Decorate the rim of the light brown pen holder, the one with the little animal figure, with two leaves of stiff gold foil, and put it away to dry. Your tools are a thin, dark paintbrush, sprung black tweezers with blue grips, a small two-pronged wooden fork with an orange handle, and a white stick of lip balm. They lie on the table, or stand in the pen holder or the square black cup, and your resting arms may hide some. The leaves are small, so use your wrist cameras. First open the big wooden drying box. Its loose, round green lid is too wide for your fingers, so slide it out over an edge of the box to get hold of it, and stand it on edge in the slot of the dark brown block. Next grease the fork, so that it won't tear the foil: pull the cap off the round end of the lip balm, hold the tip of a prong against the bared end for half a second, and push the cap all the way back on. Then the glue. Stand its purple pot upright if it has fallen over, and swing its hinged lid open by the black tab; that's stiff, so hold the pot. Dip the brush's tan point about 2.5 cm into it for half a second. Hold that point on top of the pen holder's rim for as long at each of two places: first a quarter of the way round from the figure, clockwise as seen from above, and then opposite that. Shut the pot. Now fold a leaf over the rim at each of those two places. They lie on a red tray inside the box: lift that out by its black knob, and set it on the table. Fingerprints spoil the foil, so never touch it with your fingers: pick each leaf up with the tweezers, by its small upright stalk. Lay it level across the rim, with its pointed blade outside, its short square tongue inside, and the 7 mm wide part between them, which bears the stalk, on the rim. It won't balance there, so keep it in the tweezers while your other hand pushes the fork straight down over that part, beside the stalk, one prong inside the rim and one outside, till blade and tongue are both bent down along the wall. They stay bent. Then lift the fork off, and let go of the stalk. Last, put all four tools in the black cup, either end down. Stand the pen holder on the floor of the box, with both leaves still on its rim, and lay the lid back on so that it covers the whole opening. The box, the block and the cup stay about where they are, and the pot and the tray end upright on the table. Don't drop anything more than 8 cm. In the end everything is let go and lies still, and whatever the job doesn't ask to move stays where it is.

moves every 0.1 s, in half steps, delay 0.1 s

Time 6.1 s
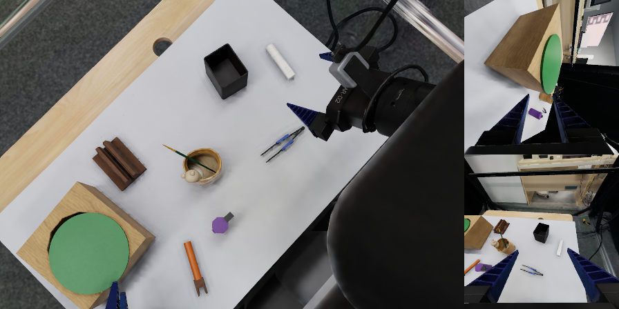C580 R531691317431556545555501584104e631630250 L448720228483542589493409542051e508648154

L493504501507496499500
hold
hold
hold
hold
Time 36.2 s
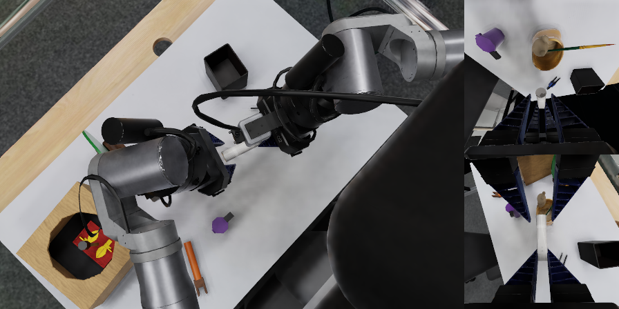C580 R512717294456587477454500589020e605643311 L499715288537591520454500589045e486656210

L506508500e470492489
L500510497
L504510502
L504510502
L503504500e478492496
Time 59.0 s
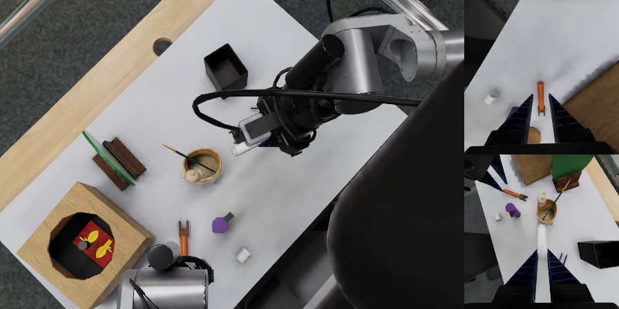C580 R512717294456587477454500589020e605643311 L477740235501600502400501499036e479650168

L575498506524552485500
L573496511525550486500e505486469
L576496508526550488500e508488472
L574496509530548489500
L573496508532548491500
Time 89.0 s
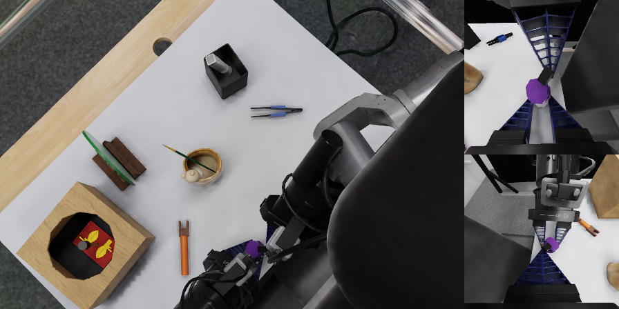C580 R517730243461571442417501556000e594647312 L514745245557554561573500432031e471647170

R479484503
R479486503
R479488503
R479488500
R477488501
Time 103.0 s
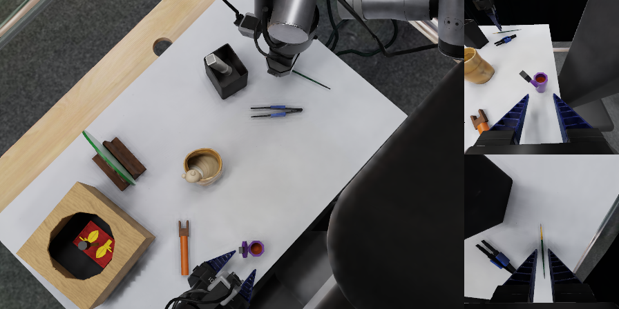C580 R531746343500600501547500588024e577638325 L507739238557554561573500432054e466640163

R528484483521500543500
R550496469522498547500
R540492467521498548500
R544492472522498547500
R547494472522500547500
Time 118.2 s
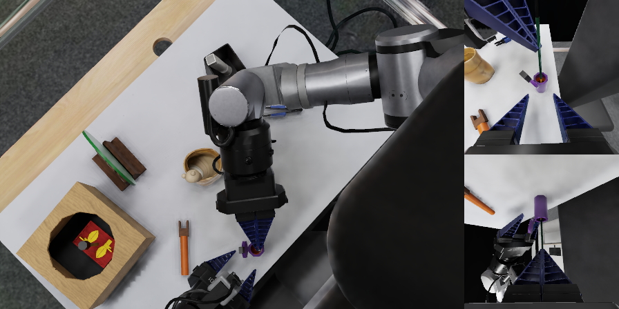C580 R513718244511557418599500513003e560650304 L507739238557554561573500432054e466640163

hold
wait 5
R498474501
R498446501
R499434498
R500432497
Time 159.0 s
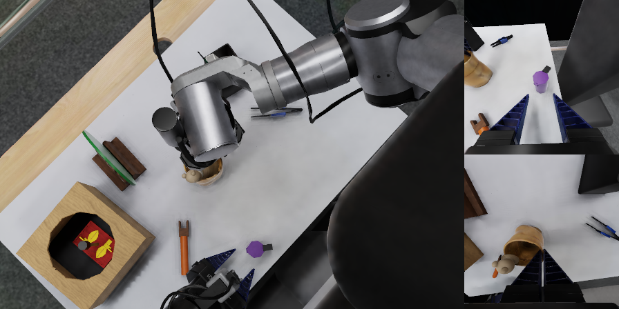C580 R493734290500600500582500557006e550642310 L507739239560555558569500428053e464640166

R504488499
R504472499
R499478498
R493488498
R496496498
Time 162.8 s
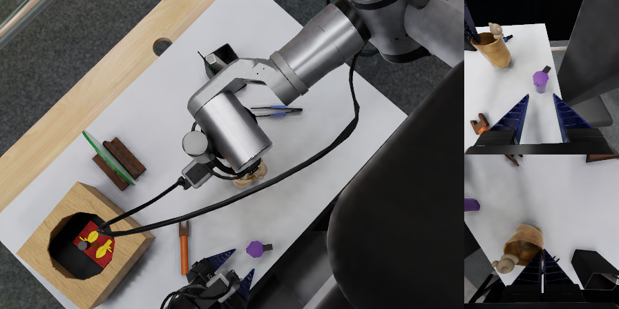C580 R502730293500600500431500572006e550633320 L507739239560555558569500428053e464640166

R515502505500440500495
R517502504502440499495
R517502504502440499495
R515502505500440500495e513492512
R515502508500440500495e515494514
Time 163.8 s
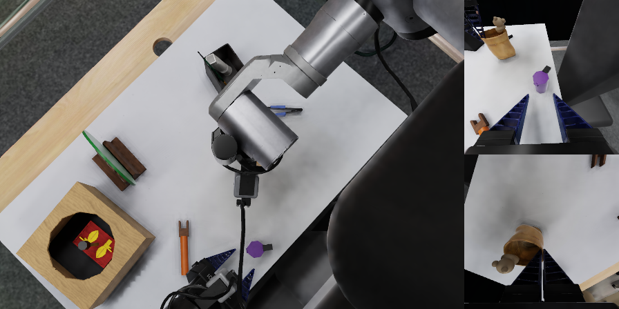C580 R506732294500600500400500504006e552629325 L507739239560555558569500428053e464640166

R506514500
R506510500
R506506500
R506504500
R506504500
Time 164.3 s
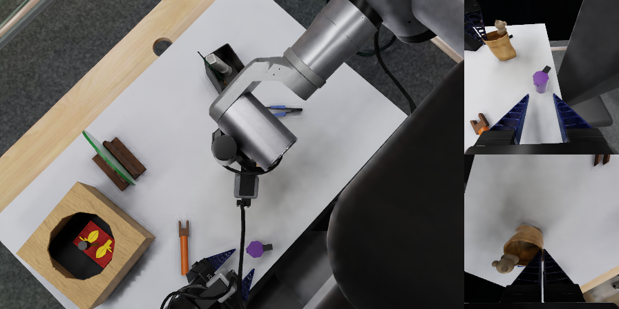C580 R506734294500600500400500503006e552630324 L507739239560555558569500428053e464639166

R506504500
R506504500
R506504500
R503504500
R503502500
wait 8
R503502500500500500515 L500456500482490500483
R501500502500500500515 L500450500482490500483
R500500500500502500512 L508416503479490500490
R494498500 L493398498462478502500
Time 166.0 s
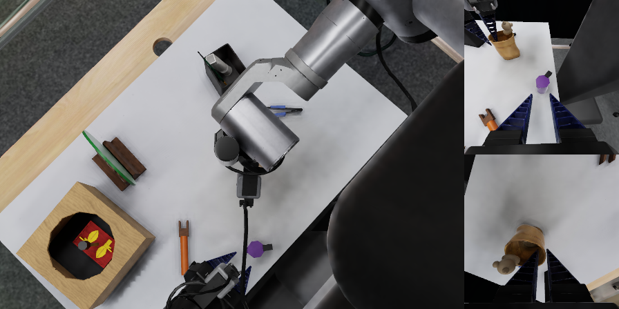C580 R507734294500600500400500503019e552630324 L506732239556562555574492433038e456631167

R494498500 L479376503460478503500
R494480500 L440414504459476504500
R496462501 L396448506454470508500e463386551
R490450501 L358472507448460511500e476402539
R489450499 L329478508438452511500e480404538
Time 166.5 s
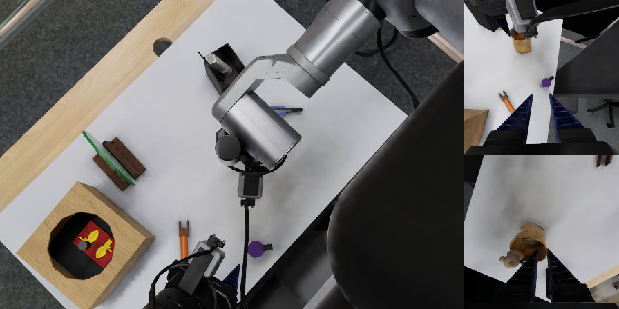C580 R508730294501600500400501504020e553628326 L498715240546576546585479451037e439606181

R489468499 L307478507431444512500e483410541
R489486502 L290478508427436513500e487420543
R491494502 L280474509425430512500e490436540
R491494502 L281468514428426512500e493456543
R491494502 L293464519437426513500e495476549
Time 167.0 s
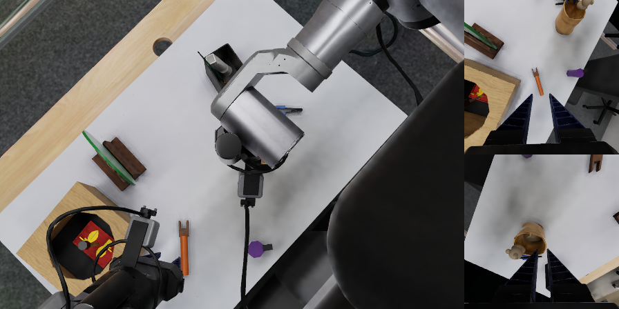C580 R508726294501600500400501504020e553626327 L467717241523593530597481484037e437598188

R491494502 L314466524448430513500e498498555
R494494502 L351494530465442520500
R496496501 L388528518474456522500
L443524505485478513500
L477506498497494505500e503518500
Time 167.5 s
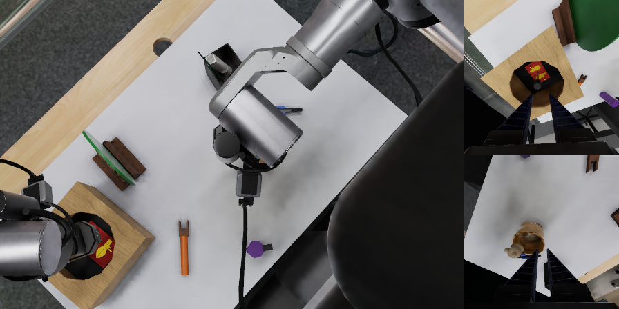C580 R507725294500600500400500504020e552625328 L431717245501600501593498537037e437599201

L496500495e499512487
L502500496
hold
hold
hold
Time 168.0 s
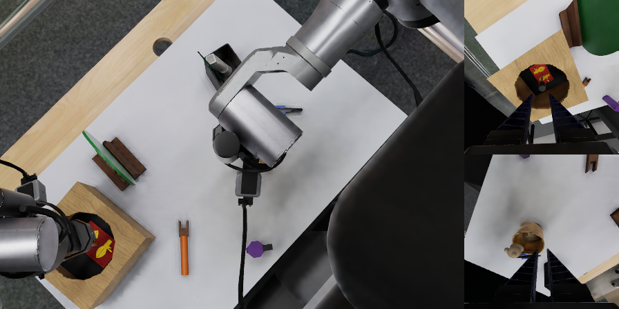C580 R507725294500600500400500504020e552625328 L429717245500600501592500538037e437601201

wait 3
L501516502
L504532505
L504538505
L500538500
L497530500e507534499
L497522500e507530496
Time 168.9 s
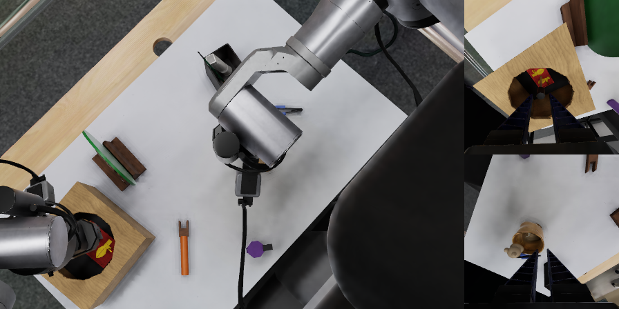C580 R507725294500600500400500504020e552625327 L430724246500600500593500538037e438606203

L501512502
L501504502
L498500501500498500463
L498500501500498500463
L500500503500500500478
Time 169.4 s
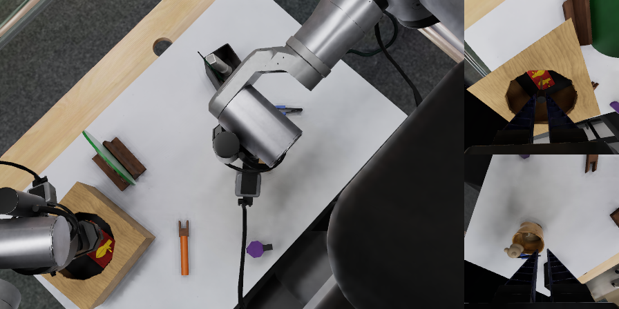C580 R507725294500600500400500504020e552625327 L430727245500600500592500538023e439610203

L501500502500500500482
L501500502500500500482
L501500502500500500482
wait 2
L501468502
L501436502
L495420504
L500422506
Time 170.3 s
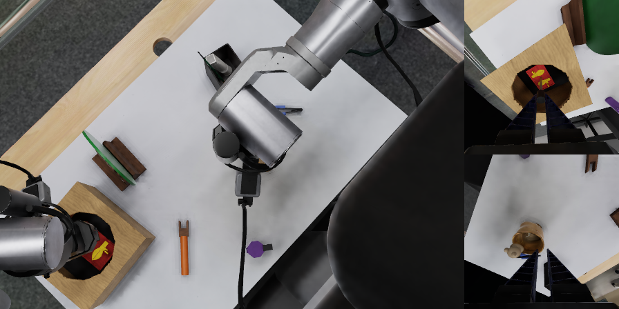C580 R507725294500600500400500504020e552625327 L430718245500600499592500538018e438604200

L500422506
L500422506
L500422506e496466471
L501422504e499470472
L501454504
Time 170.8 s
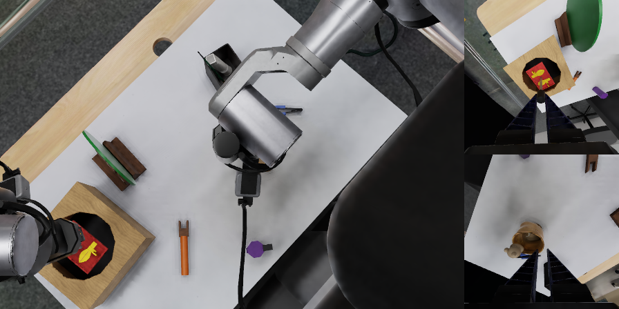C580 R507725294500600500400500504020e552625327 L430700245500600499592500538018e436594194

L500486503
hold
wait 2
R529478518 L553498512500482500490
R556456534 L607496526500464500490
R580468547 L638498533500466497490
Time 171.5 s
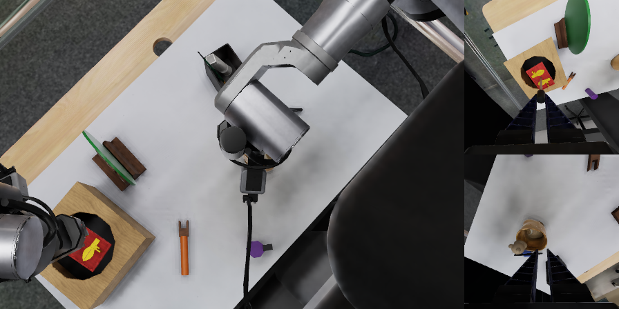C580 R511722297500600500400500504020e556623330 L437695247499600500587501549018e436592194

R590488549 L634498532502466499490
R604502552 L634498532500464500490
R606502551 L635498530500464500490e512544559
R604502550e604464516 L634498532502464499490e517554565
R606502551e601458510 L637500529502464496490
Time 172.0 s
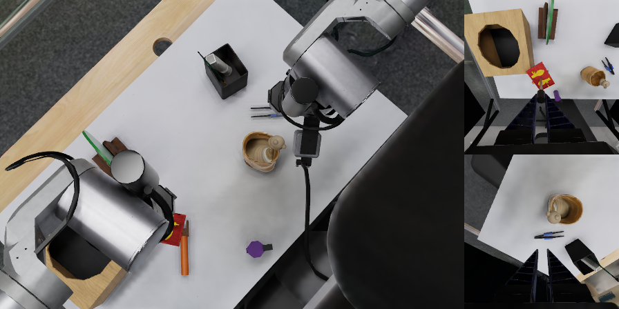C580 R533719312500600501400500504020e578613340 L471694255499600500563501577018e438598208

R561502527 L634500532502464499490
R524502503 L631500532500464500490
R503502492 L632502533500464500490
R506502495 L630508533500462500490e575568583
R505502496 L596554525502462499490e571586544
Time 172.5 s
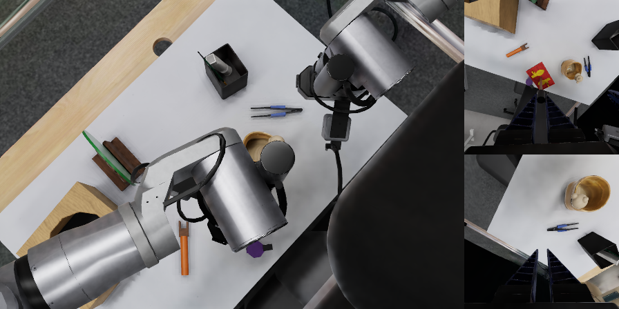C580 R543719317500600500400500504020e589609341 L503695262500600500534501594018e448609228

R505504496 L566600514502460499490
R506504498 L528626499497458500490
R506502498e493488504 L510634496497460500490
R506502498e491488505 L496598495497476500490
R504502499 L500556494497494500490e521540479
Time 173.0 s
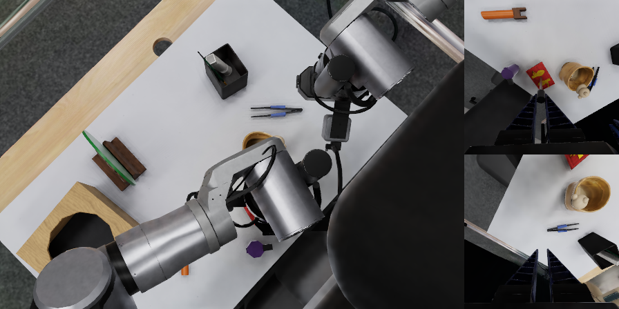C580 R543719317500600500400500504020e588608341 L518721266500600500497500600018e463631232

R506502495 L500530503e514526485
R505502496 L504520499
R505502496 L501508502
R505502496
R505502496
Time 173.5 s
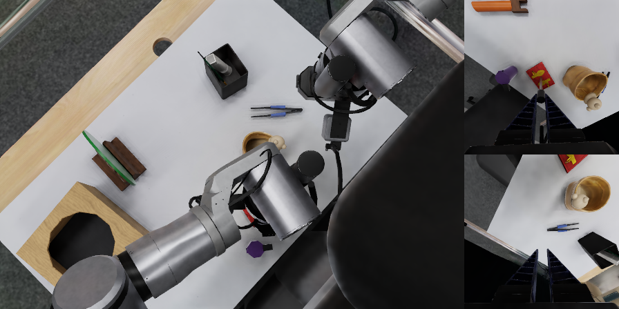C580 R543719317500600500400500504020e587607341 L518727266499600500495500600018e466636229

R506502498
R503502497
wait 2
L501500502500500500516
L500500500500500500516
L498500501500500500514
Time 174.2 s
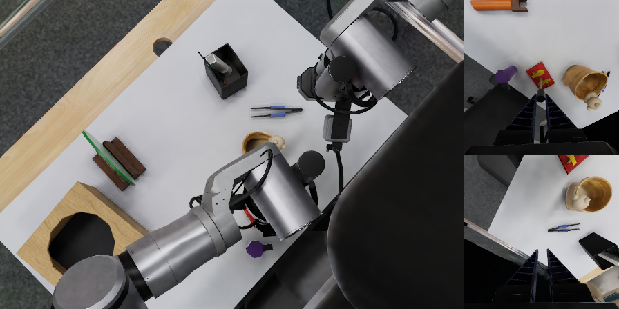C580 R544719317500600500400500504020e587608341 L518727266500600500495500600026e466636229

hold
hold
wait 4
L500470500
L500440500
L458466470
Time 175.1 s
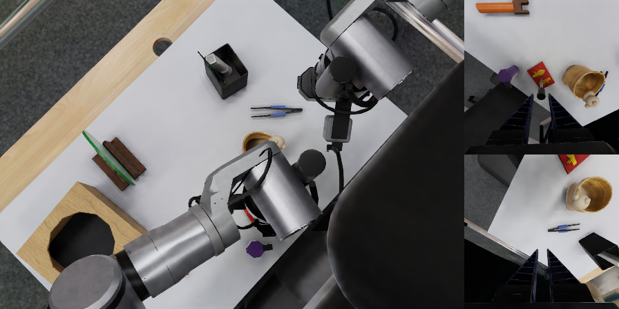C580 R544719317500600500400500504020e587608341 L518725266500600499495501600034e465635229

L415504436
L401520420501504502500e434492391
L417516426504510499500e446490390
L444512445516526500500
L464508468528544505500
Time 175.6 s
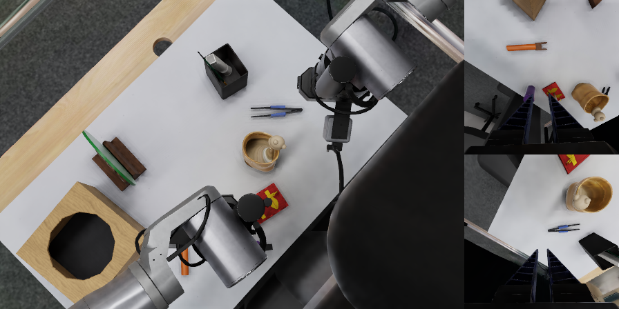C580 R544719317500600500400500504020e587608341 L497724252499600505502495600034e450630208

L478506469529552506500
L475506466529550509500
L475508466529548512500e492484409
L476508463526548515500e501488404
L474508464527546519500
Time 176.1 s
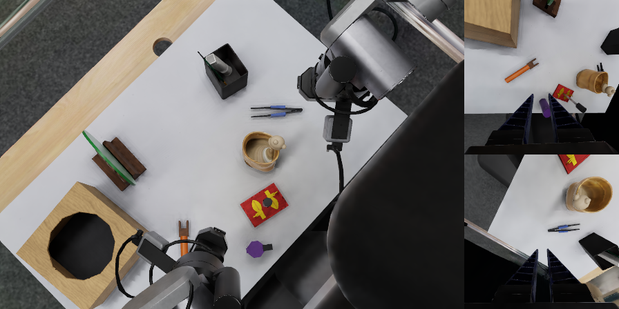C580 R544719317500600500400500504020e587608341 L488725247498595532544472585034e444624189

L472508468528544520500
L474514464528542523500
L470516465528542526500e531498414
L471524464525538529500e542510418
L467526468526536533500
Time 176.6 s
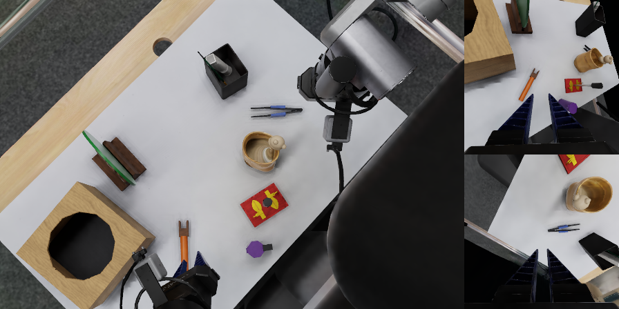C580 R544719317500600500400500504020e587608341 L480727240498579561584468544034e449621167

L480530477525530531500
L489528481514518522500
L494530487514518519500
L495520497514516517500
L499534490518520527500
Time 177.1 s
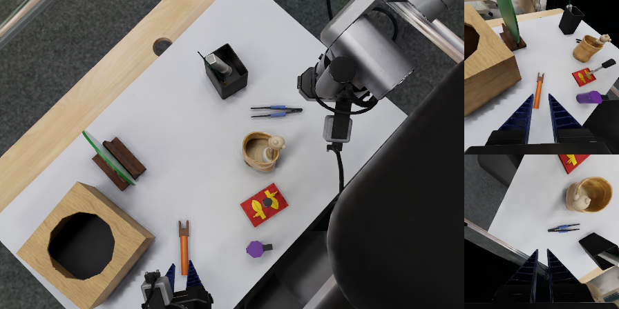C580 R544719317500600500400500504020e587608341 L476732237497565576597483518034e459628157

L500538497526526539500
L504532489513516524500
L499514493502504506500
hold
hold
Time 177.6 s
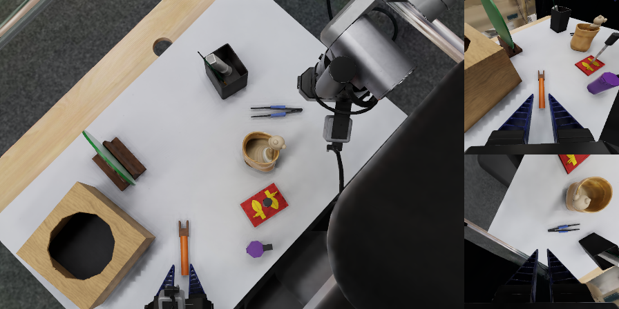C580 R544719317500600500400500504020e587608341 L475738236497555584600500504034e464635160

hold
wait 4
L501514502
L501530502
L500538500
L497538497
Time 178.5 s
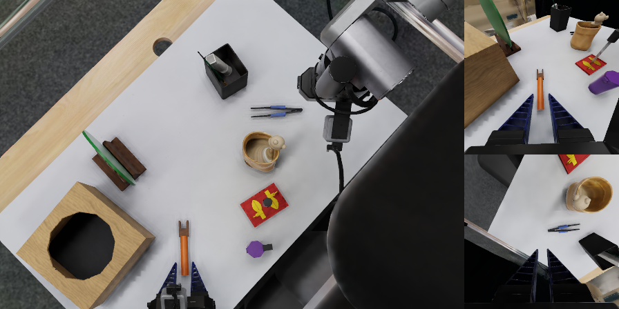C580 R544719317500600500400500504020e587608341 L476742237497554584600499504034e465638162

L499530498
L499522498
L497510500
L499502498
L499500498500500500466
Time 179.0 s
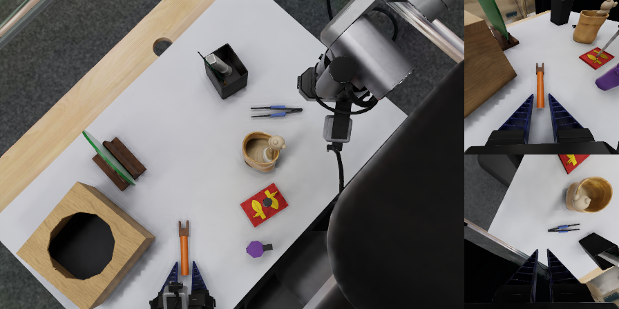C580 R544719317500600500400500504020e587608341 L476747237497554584600500504034e468643166

L499500498500500500466
L499500498498500501480
L499500498498500501486
L499500498500498500486
L500502497500498500486
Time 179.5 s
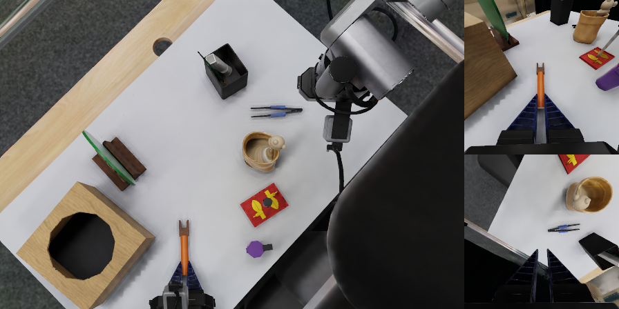C580 R544719317500600500400500504020e587608341 L476747237497555584600500504015e468642166

hold
hold
L499486498
L499470498
L500462500
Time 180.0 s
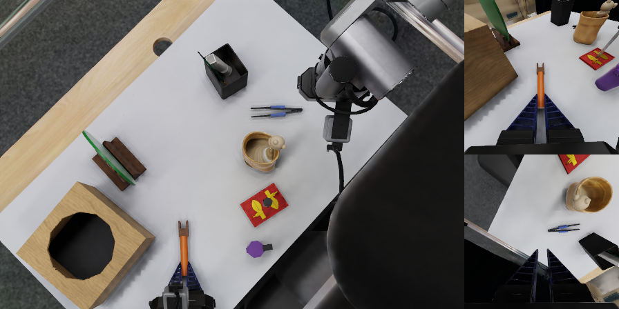C580 R544719317500600500400500504020e587608341 L476746237496555584600501504015e467641164

L504462502
L504478502
L503494500
hold
hold
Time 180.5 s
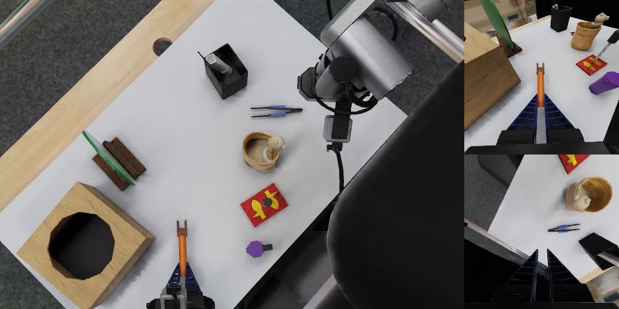C580 R544719317500600500400500504020e587608341 L476740237496554584600500504015e465637161

R494510500498524510510
R489522502497548518510
R488526505494556521506
R486524505494556521500
R487524506492556521500
R484526503489554520500
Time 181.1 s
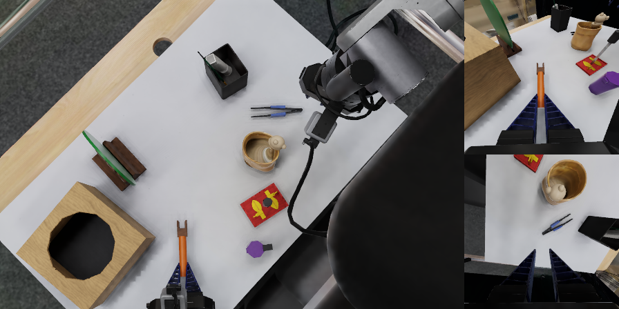C580 R541725316483599499413486547030e595612338 L476740237496554584600500505015e465637161

R488526508487554519500
R487526506486554520500
R487526506483554520500e545530469
R487526503480554520500
R485524508479554521500
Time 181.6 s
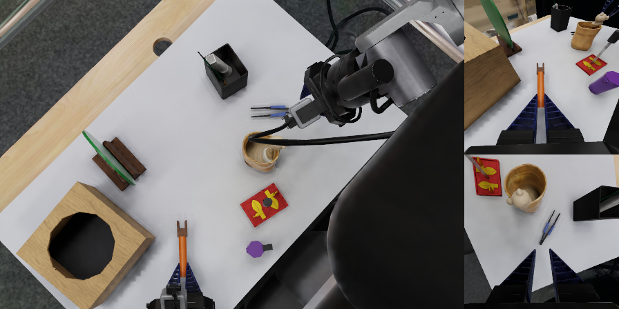C580 R537732316464593498450483585030e605619332 L476740237496555584600500505015e465637161

R488526508476552521500
R489526509475552520500
R489526509473550518500
R492514509485528510500
R501506510497508503500
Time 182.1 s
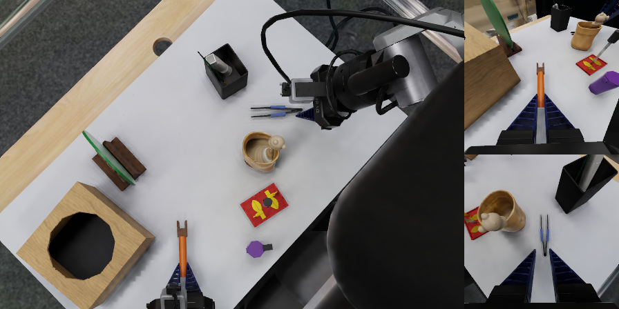C580 R534738316448585497494499600030e612626324 L476740237496555584600500505015e465637161

R497498505
R497500505
R497498505
R497498505
R497498505
R497498505
R497498505
R498498504
hold
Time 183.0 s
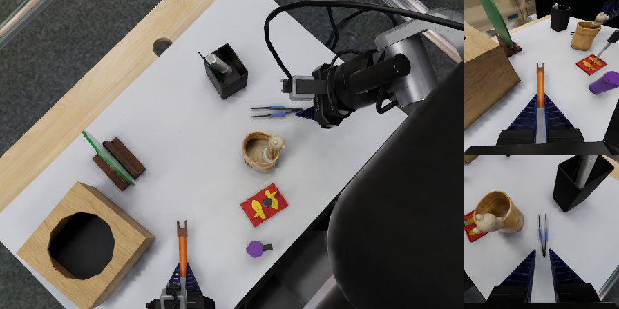C580 R534738317447585497496500600030e613627323 L476740237496555584600500505015e465637161

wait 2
R497516503
R497532503
R499538498
R503540497
R502532499
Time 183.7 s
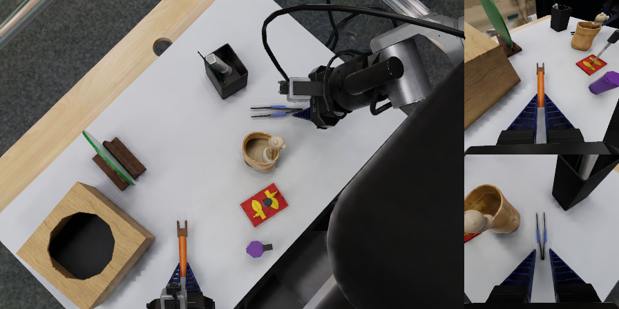C580 R533744318446584498496500600030e611630322 L476740237496555584600500505015e465637161

R503522497
R503512497
R502506496
R500502497502498499479
R500502497500498500479
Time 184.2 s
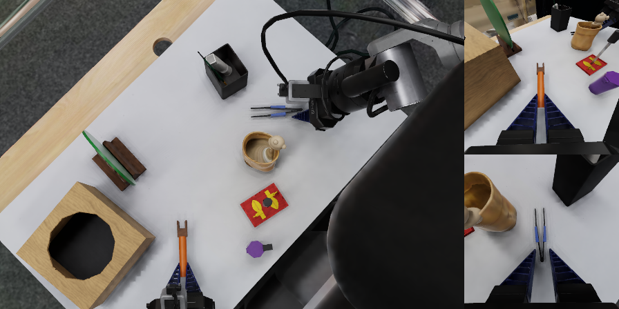C580 R533747318447585498496500600025e609633321 L476740237496555584600500505015e465637161

R500500497500498500489
hold
hold
hold
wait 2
R500486500
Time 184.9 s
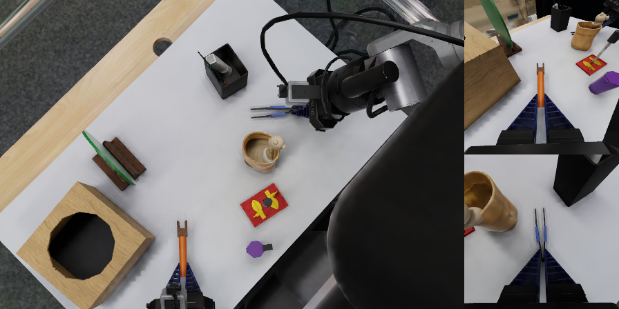C580 R533747317447585498496500600010e609633321 L476740237496555584600500505015e465637161

R500470500
R497464500
R497462500
R497478500
R497492500
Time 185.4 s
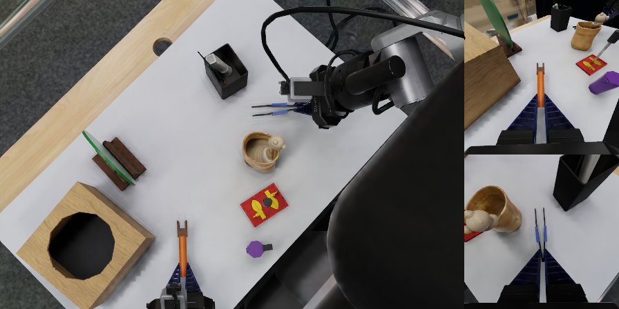C580 R533741317447585498495499600010e611628323 L476740237496555584600500505015e465637161

hold
hold
hold
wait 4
R500448500499490498500
R500396500500480497500
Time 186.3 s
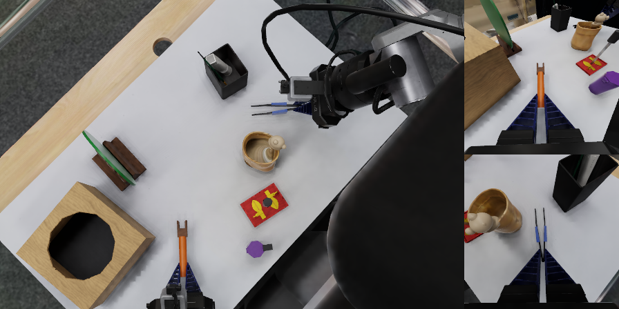C580 R534738317447585497494500600010e612626324 L476740237496555584600500505015e465637161

R498378483503474500500
R504386456500474500500
R516426417499476498500
R523462390499476498500
R528496374497476500500
